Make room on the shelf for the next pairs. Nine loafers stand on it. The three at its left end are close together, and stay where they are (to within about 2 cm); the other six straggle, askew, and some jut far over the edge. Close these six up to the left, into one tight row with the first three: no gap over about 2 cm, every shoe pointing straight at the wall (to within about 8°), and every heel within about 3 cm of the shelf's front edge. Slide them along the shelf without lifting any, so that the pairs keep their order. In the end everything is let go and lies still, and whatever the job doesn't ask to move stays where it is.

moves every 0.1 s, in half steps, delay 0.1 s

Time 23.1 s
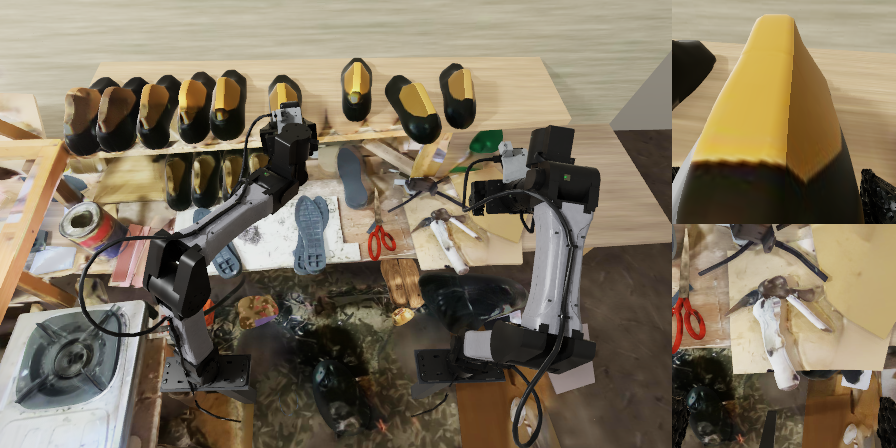C559 R582663363499588548600500504094 L467659419482518597598502517082

L411494519498514501490
L418496517498512501490
L438496509500510502490
L454496501500508502490
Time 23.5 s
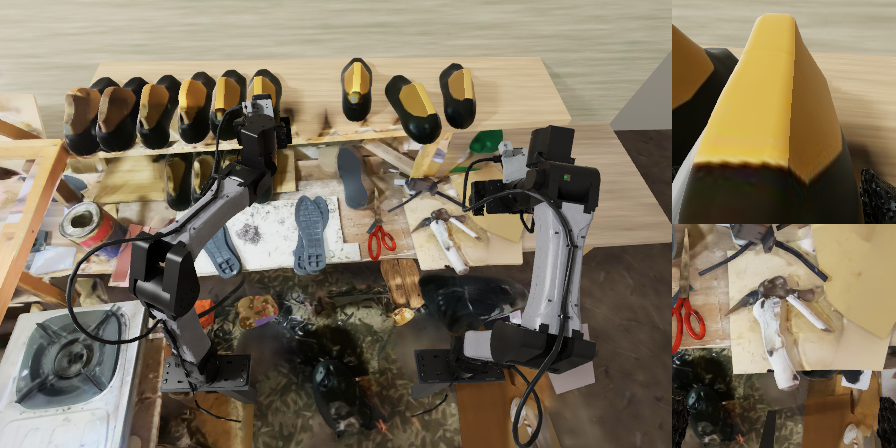C559 R582663363499588548600499504094 L453659424486519597599502514082

R483496510509500498500 L490498498498512501490
R466492522517502498500 L513500497498514501490
R429482546531502499500 L511502497498512501490
R401474566546504499500 L509500496498510501490
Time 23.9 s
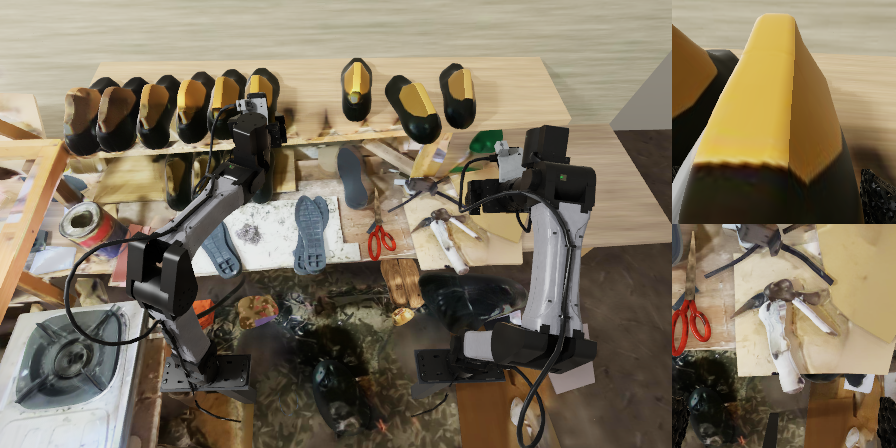C559 R578663364497587549600500506094 L451659425489519598599502511082

R388466588553508501500 L509500496498510501514
R390464603559516502500 L509498496498510501514
R394462614561520505500 L508500477495510503512
R392466620563520505500 L502500459493504504500
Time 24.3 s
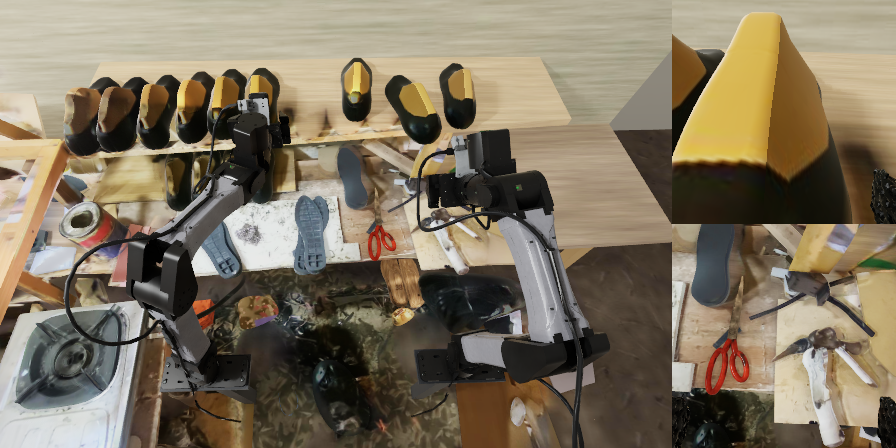C559 R557661373493577564599499513094 L453659425492519598600502508093

R389464625562520507500 L500486426493504502500
R385460624564520508500 L499470395494502501500
R385446622568516508500 L488454371
R386436620572514509500 L481446361
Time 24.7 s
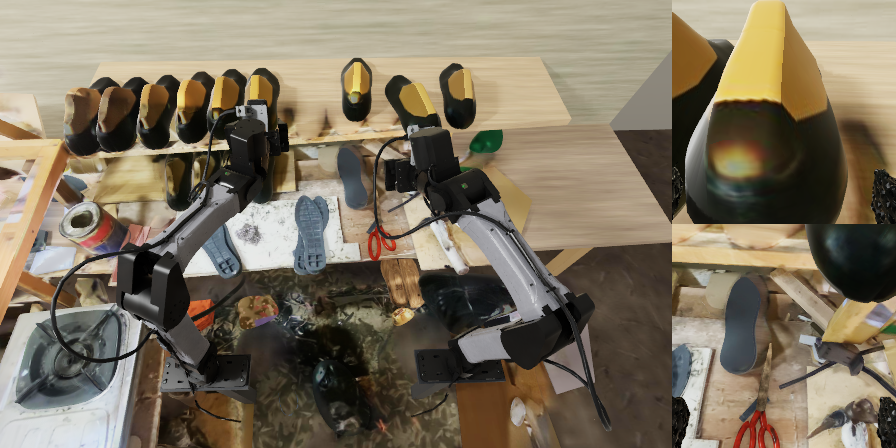C559 R537660389493560579599496512094 L452657416492521597600504507094

R390428621571514511500 L452464367
R391424624571512513500 L431484378495502497500
R411434635561510513500 L412504398492502500500
R432434642556508516500 L401514416489504501500
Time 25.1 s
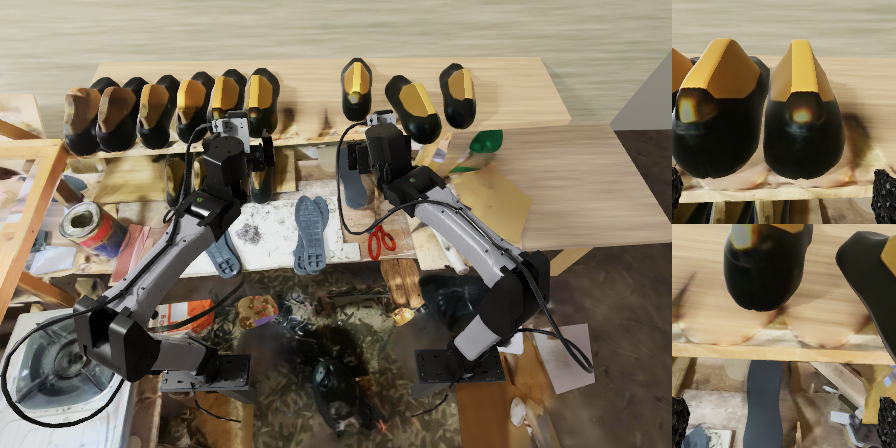C559 R518659407493540592599495510094 L445647397492517598600503508094

R464438613544508515500 L424522442489506501500
R484450583534506511500 L456528460489512501500
R503456540523506508500 L496522484492514500500
R501460511518506509500 L513514499496514499500
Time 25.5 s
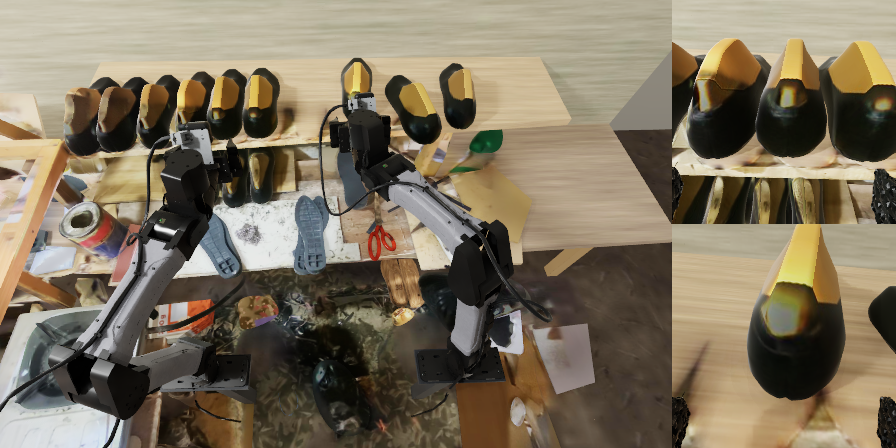C559 R511658423493527596600496508094 L430645389488518598599502512094

R498466500515504508500 L517508498499512498500
R496470499513504507500 L515508498499510498500
R498472500513504507500 L513508499499508498500
R498472500513504507500 L513508499498508500500
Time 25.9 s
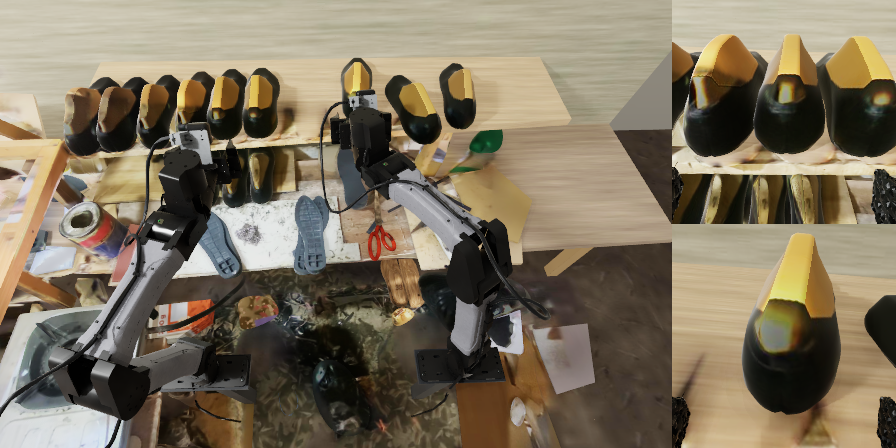C559 R511657424493525597600497508094 L430646389489518598599502510094

R500472500513504507500 L513508499498508500500
R500472500511504507500 L513508499498508500500
R498472500511504507500 L513508499499508498500
R498472500511504507500 L513508499499508498500
R498474500511504505500 L511508499499508498500
R498472500511504505500 L509508498498506500500
R498472500511504505500 L509508498498506500500
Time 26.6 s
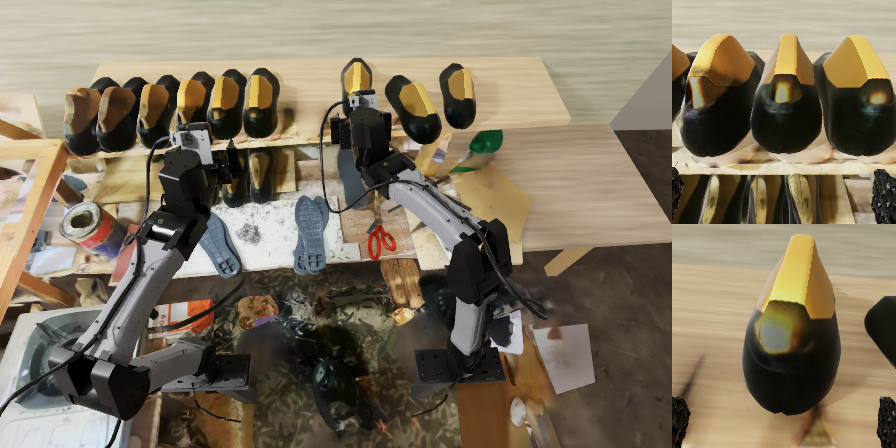C559 R511657424493525597600497508094 L431646389491518598600502509094

R498472500511504507500 L507508498498506500500
R498472500511504507500 L507508498498506500500
R498472500511504507500 L507508498
R498472500511504505500 L507506498
R498472500511504505500 L507506498
R502474500511504505500 L505506497
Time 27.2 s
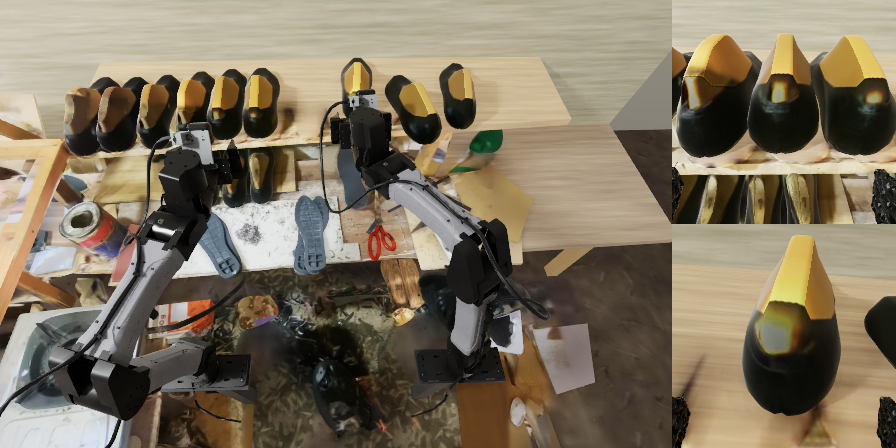C559 R511656424493525597600497508094 L432646389492519598600502508094

R504474501511506505500 L503506497
R502476500511506505500 L503506497
R502478500509506504500 L503508497
R504478501509504504500 L503506497
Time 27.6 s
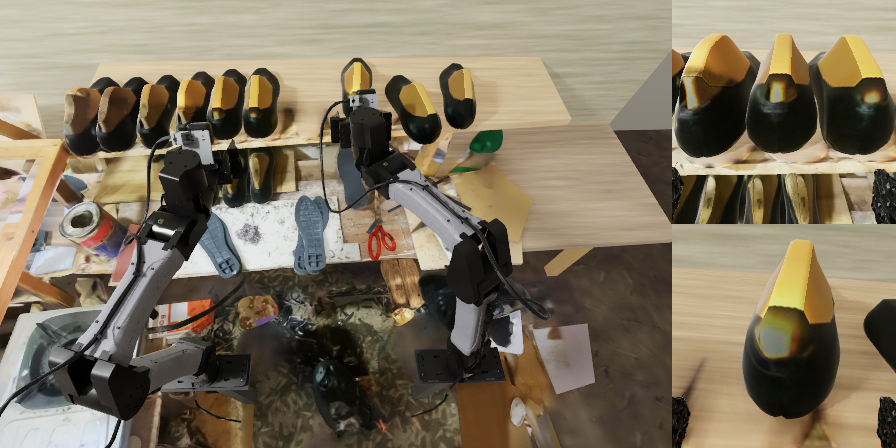C559 R511656425493524597600498508094 L432646389492519598600502508094

R502480500509504504500 L502506499
R502480499509504504500 L502506499
R500480498509504504500 L503506497
R502480499507504504500 L502508499
R502482499507504504500 L502506499
R502482499507504504500 L503506497
R502482499507504504500 L503506497
R502482499507504504500 L502506499
R502482499507504504500 L502506499
R502482499507504504500 L502506499
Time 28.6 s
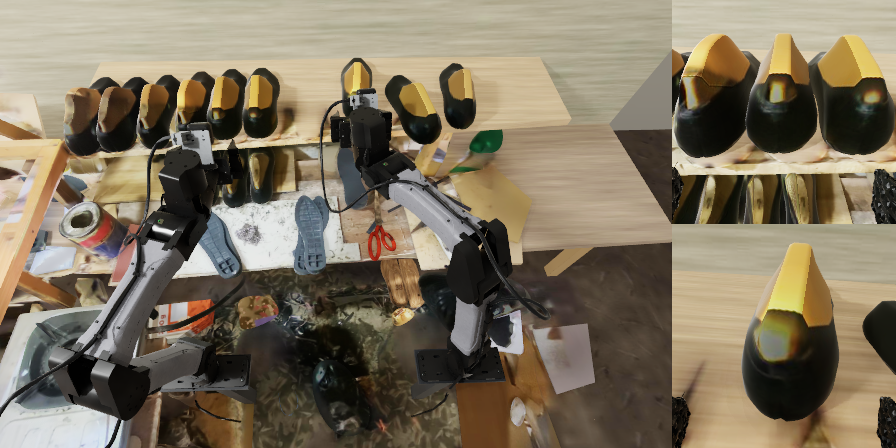C559 R511655425493523597600498507094 L432646389492519598600502508094

R502486499505504503500 L503506497
R500490498 L503506497
R499492498 L500506498
R497492497 L500506498
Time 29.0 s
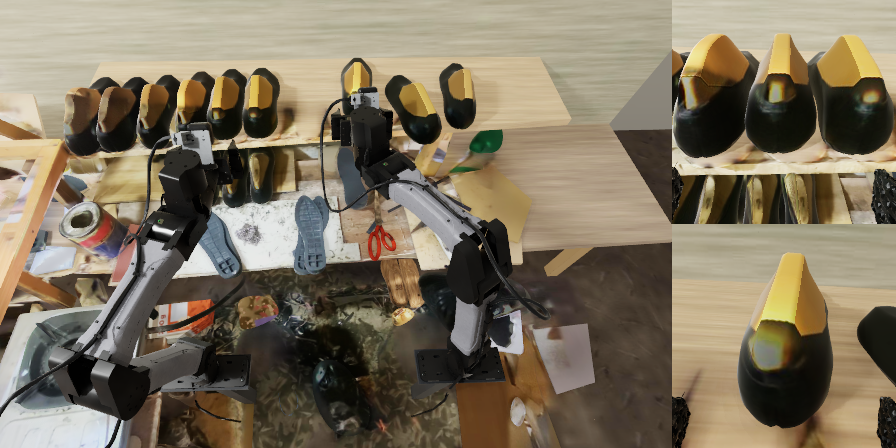C559 R512654425495521598600499505094 L432646389493519598600502507094

R497492497 L500506498
R497492497 L500506498
R497492497 L500506498
R497494497 L499506498
R497494497 L499506498
R498514508504500499500 L499506498
R499536520505500497500 L499506498
R497534547511500499500 L499506498
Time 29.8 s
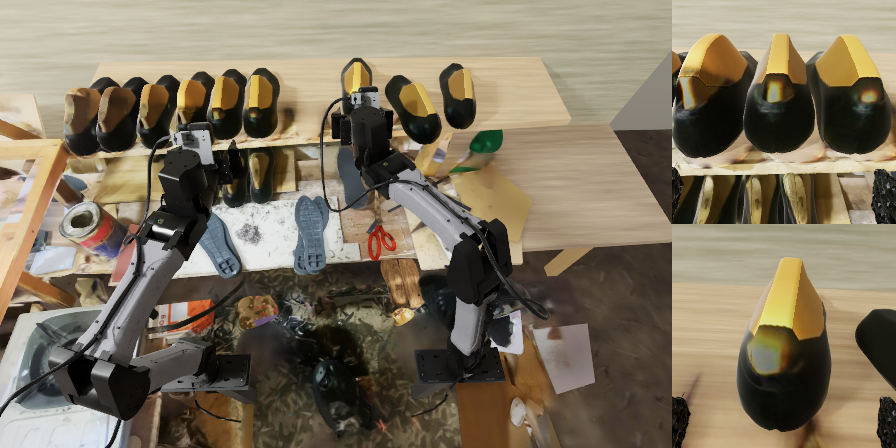C559 R512653425495519598600500505094 L432646389493519598600502507094

R497536571511500499500 L499506498
R493546589507500498500 L501506496
R499540597 L501504496
R500526574
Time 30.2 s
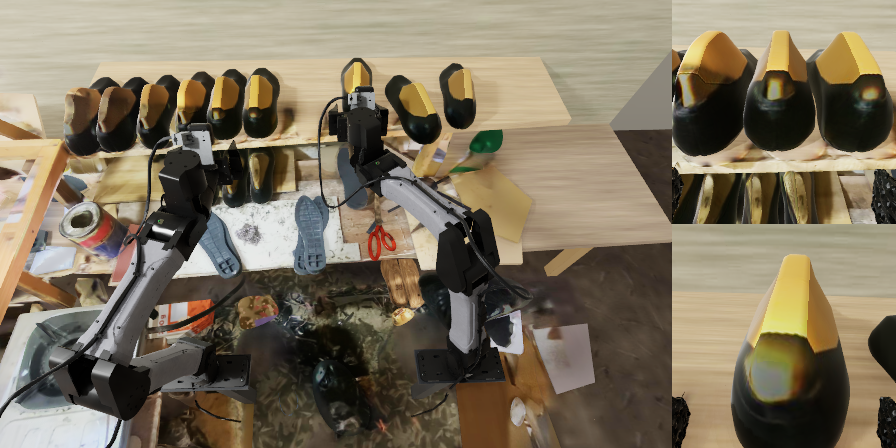C559 R511658434497514599600500503094 L432647389493519598600502506094

R498522551499494496500
R495520528497492495500
R493522519497492495500
R495530513495494495460
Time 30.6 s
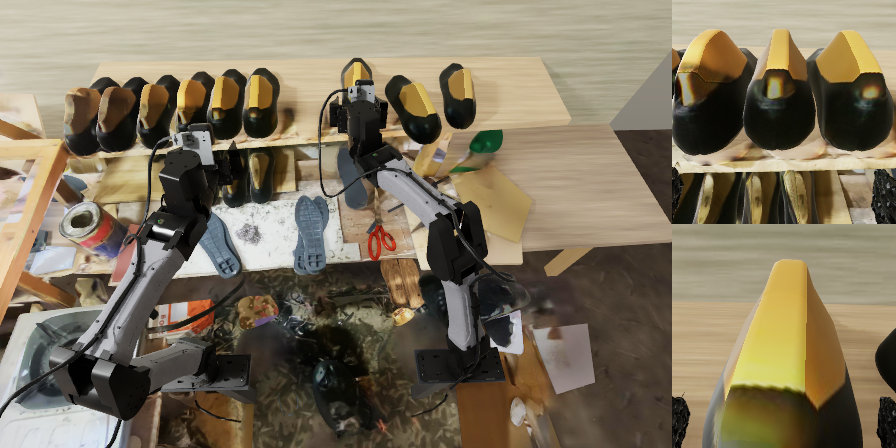C559 R511658441498512599600500502094 L432647389493519598600502506094

R497534514495494497460
R461530499495488497474
R424528483495482497476
R394530470493482496476
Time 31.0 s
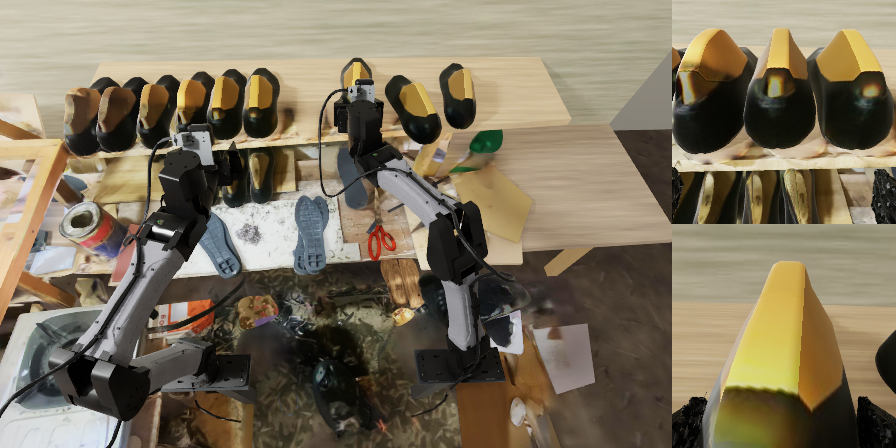C559 R511658441498512599600500502073 L432647388493519598600502506094

R366532457493480496476
R345532445492476498490
R344532441492476498490
R357534446490480498490
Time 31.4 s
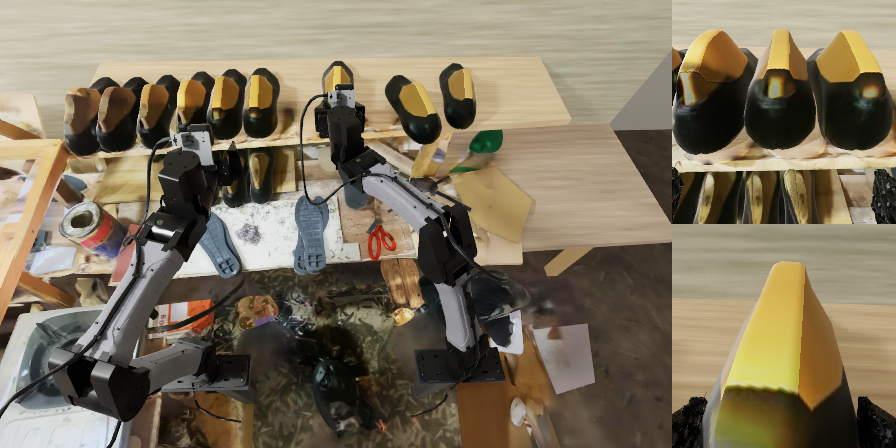C559 R496658435493511599600500507073 L432647388493519598600502506094

R370532451490484498490
R385534457491486496490
R395534460493488496490
R415534467493488496490
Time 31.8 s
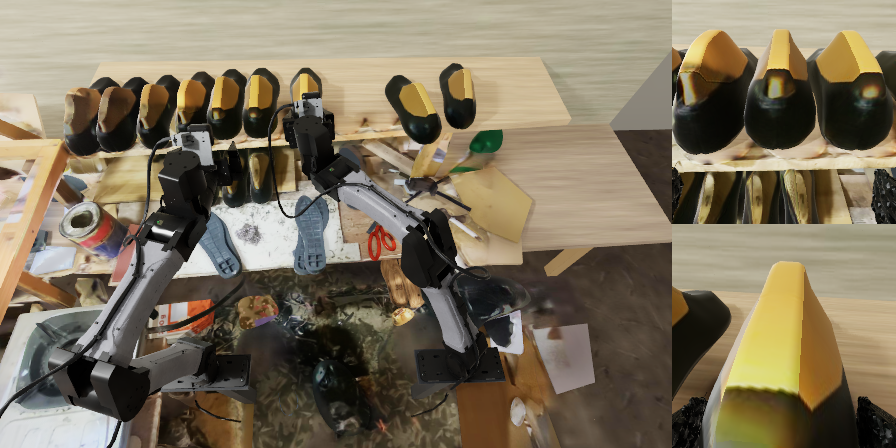C559 R478657428487512598599500513073 L432647388493519598600502506094

R432534475493490496490
R473526500495496497490
R503518519497500497490
R503518519
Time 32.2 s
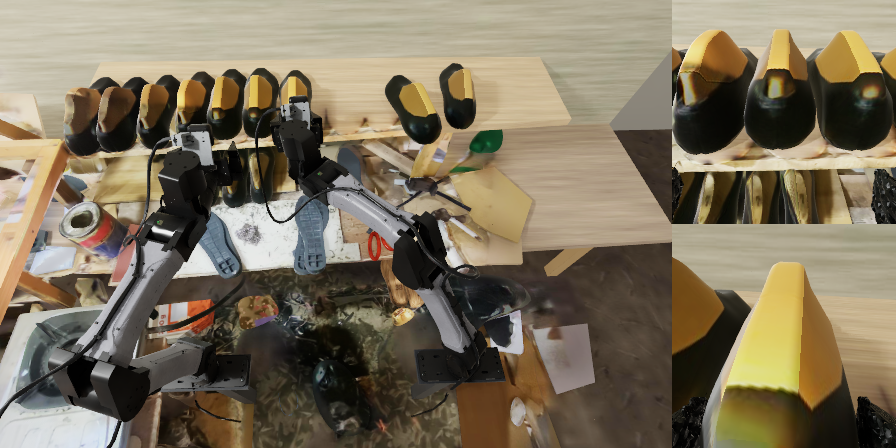C559 R473657426488511599599500513073 L432647388493519598600502506094

R502518517
R497516512497496497515
R497516512497496497515
R499506487496498499513
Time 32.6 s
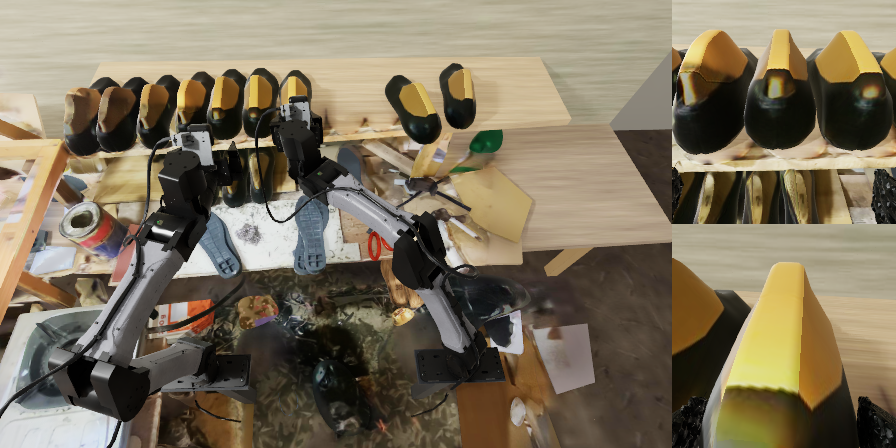C559 R473657426488511599599500513080 L432647388493519598600502506094

R503498462
R537484425496498499507
R572458392498498501507
R623424386502494509500
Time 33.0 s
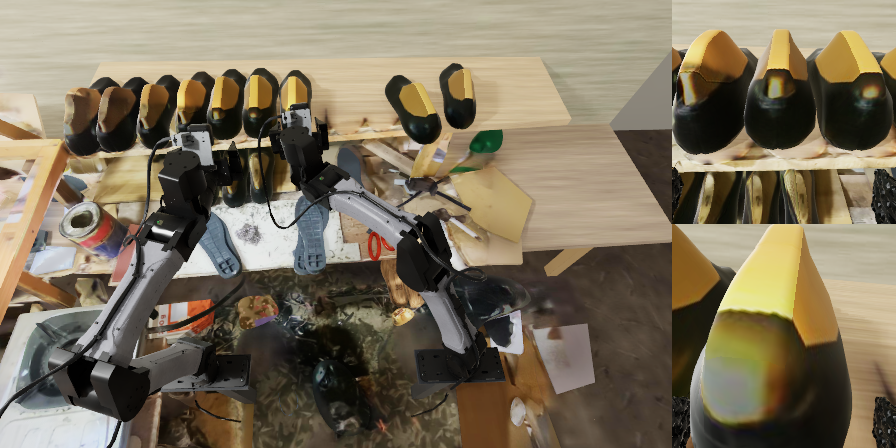C559 R476662421488517598599495513091 L432647388493519598600502506094

R660404401506494516500
R683434419501492511500
R687474437496490501500
R682508448490488498500
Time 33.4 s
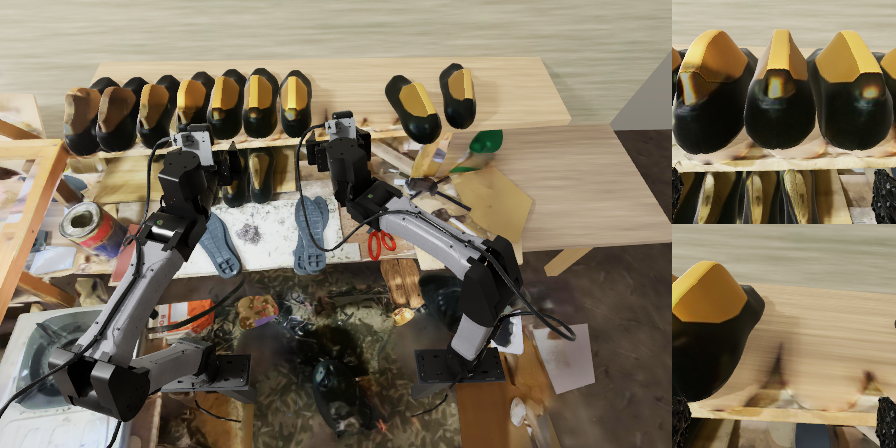C559 R502650404487515598599499513093 L432647388493519598600502506094

R669526451487482495500
R665534458485480494500
R662538462485476494500
R642556500483474494500
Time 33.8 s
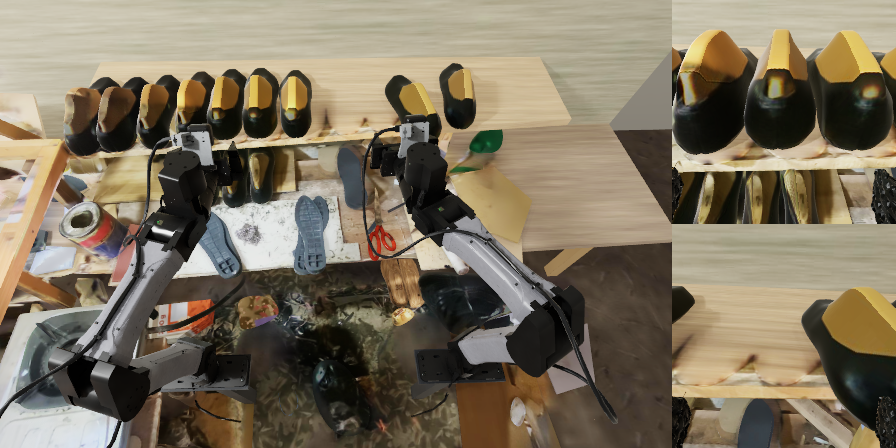C559 R536647398489514598599501511093 L432647388493519598600502506094

R619572534483470494500
R551562554485470494500
R492546556491470496500
R458524535497472497500
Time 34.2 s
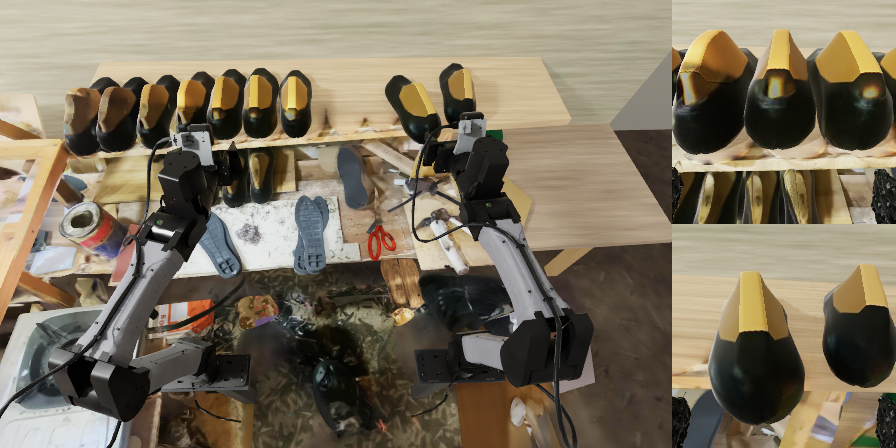C559 R560652404488520597599500512093 L432647388493519598600502506094

R466492514504478499500
R475476500508484500500
R482478500508488500500
R484484498506490499500
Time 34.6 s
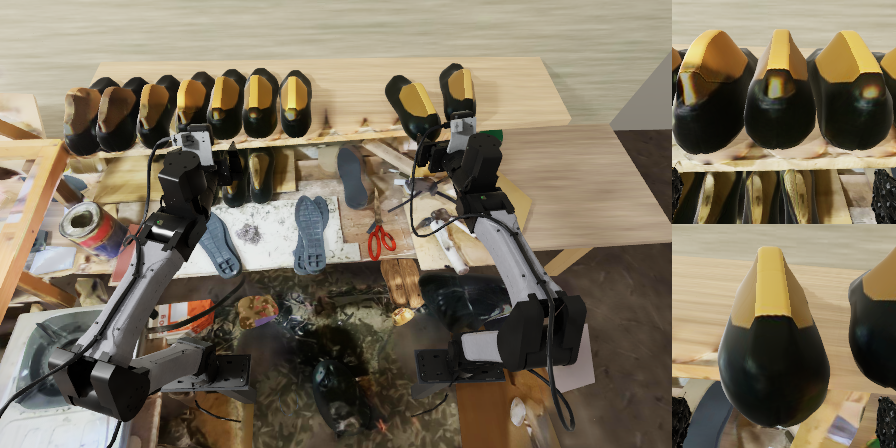C559 R557656407482522596598500518093 L432647388493519598600502506094

R486486499504490499500
R486488499504490499500
R486488499504490499500
R486488499504490501500
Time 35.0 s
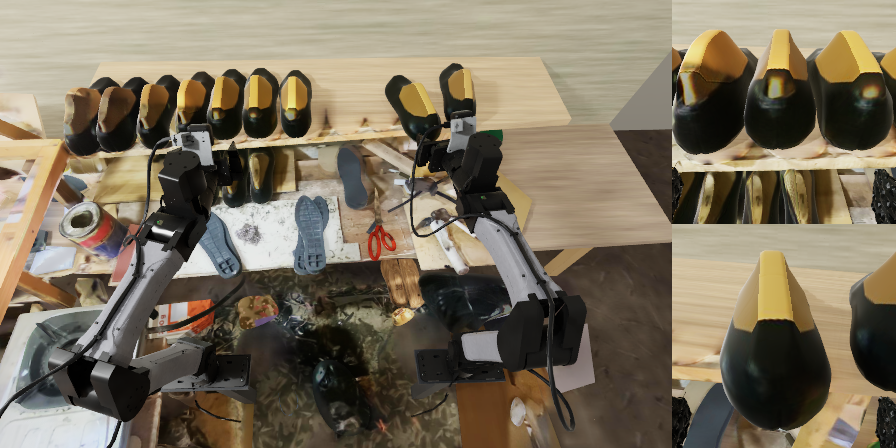C559 R557655407482521596598500519093 L432647388493519598600502506094

R486488499504492501500
R488488499504492501500
R488488499504492501500
R488488499504492501500
R488488499504492501500
R488488499504492501500
R488490499504492499500
R492492500502494499500
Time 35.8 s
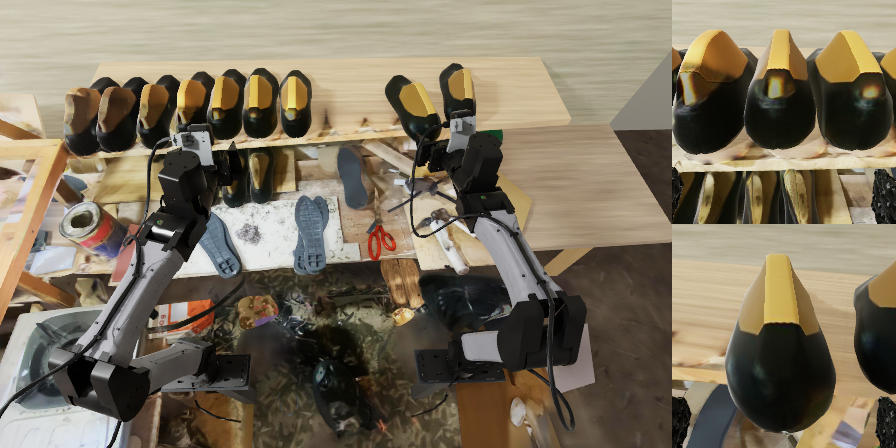C559 R556654407480520596598501521093 L432647388493519598600502506094

R496494499
R498496500
hold
hold
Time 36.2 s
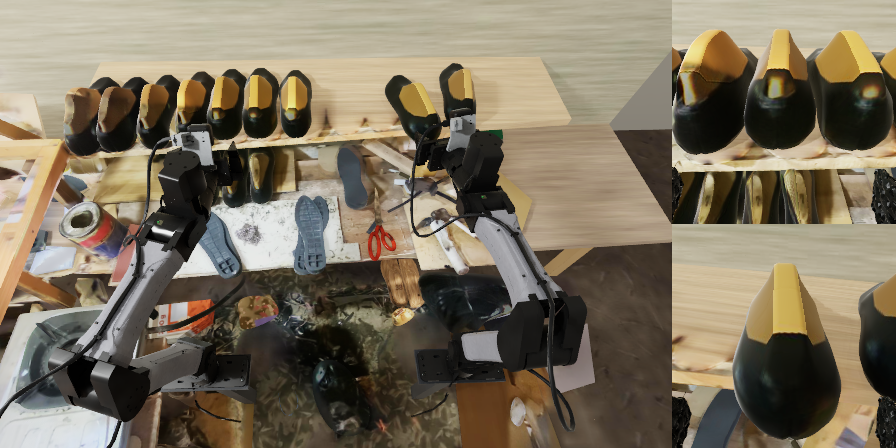C559 R556653407478519596597500522093 L432647388493519598600502506094

hold
hold
R500504500
R500504500
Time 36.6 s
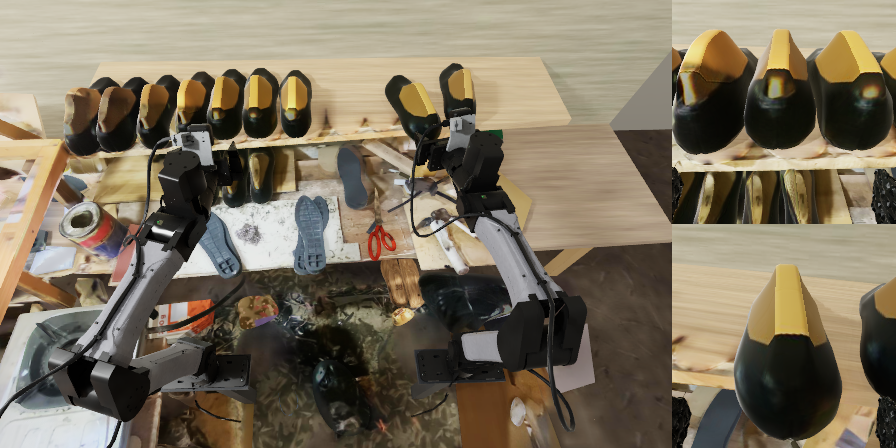C559 R555653407478519596597500523093 L432647388493519598600502506094

R500506500
R500504500
R501510513
R500516525500498500500
R490528547
R480536563498496500500
R474534572
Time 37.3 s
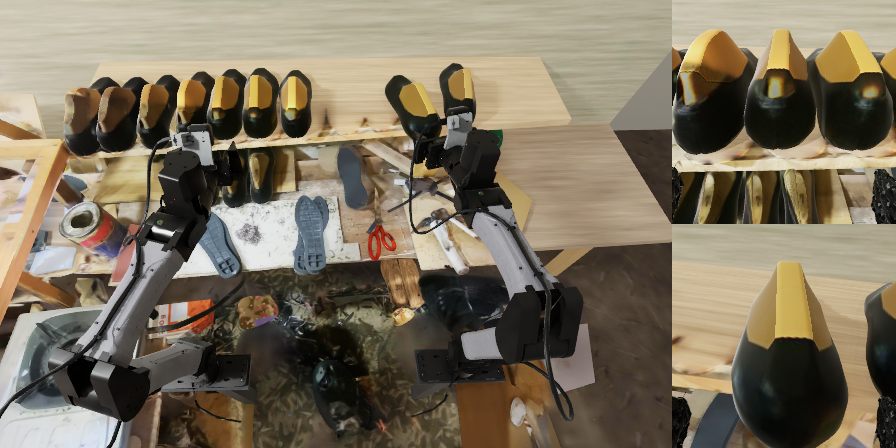C559 R555656411477520595597500524093 L432647388493519598600502506094

R472524571
R474512553504500501500
R482506539
R491506520
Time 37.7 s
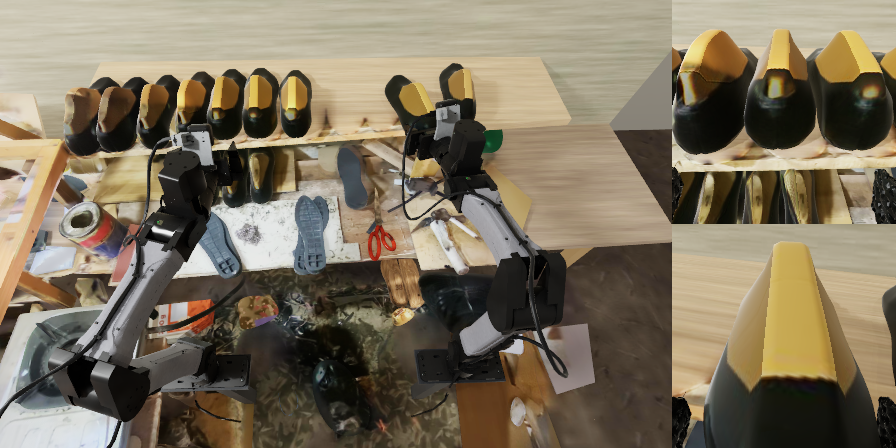C559 R552660422476521595597499525093 L432647388493519598600502506094

R493510513
R494514507500504502465
R495518505498504501465
R466514504497500503474
